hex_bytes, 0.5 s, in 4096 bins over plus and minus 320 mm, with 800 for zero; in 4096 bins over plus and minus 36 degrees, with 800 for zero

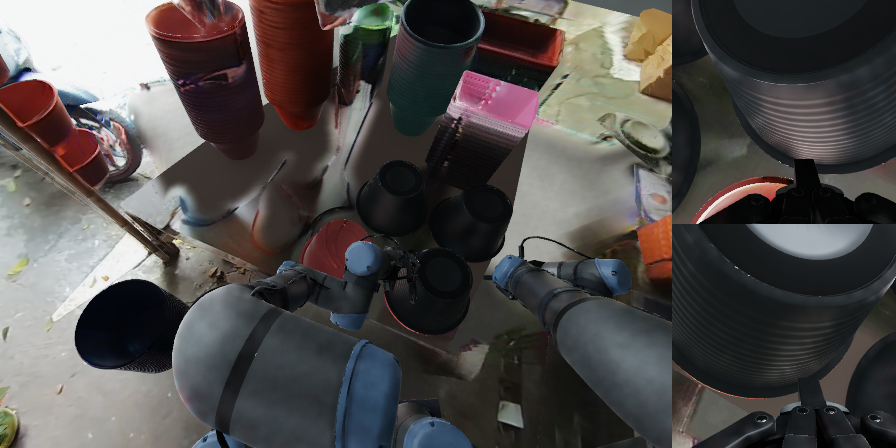R 485 868 284, -41 87 27, 7 -26 96, 0. L 200 868 304, 43 88 21, -6 26 -96, 0. Camera 1070, 2 88 47, 100 -2 0

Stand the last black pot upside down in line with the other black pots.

8537DF8AF800800800FFC8508238AF800800800FF6
